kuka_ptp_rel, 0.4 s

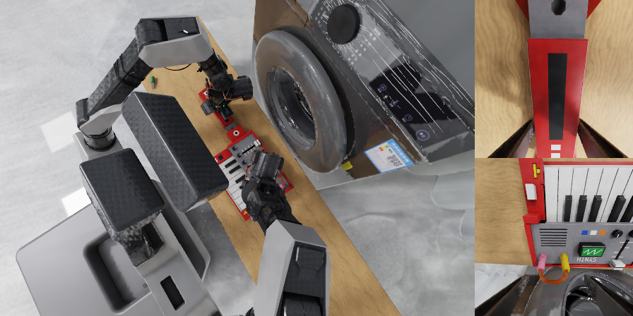R joints 49 109 -61 1 -35 -147, 335 -89 467, 48 1 -88, -2 100 0, 69. L joints -20 121 -71 23 20 72, 339 263 369, 0 26 -97, -100 0 0, 43. Camera 186 -105 1167, 13 19 -97, 83 -56 0

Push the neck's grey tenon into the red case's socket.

R: GRIP(69.5)
L: PTP_REL {A1 -1.25, A2 0.62, A3 -1.61, A4 1.50, A5 0.38, A6 -1.41}
L: GRIP(28.9)
